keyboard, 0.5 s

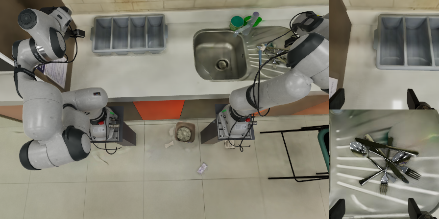R 756 1032 673, 0 98 19, 100 0 1, 89. L -475 860 626, -1 89 45, 100 -1 4, 89. Camera 1241, -1 96 26, 100 1 0

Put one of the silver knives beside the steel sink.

R> d10 f6 w1 k1
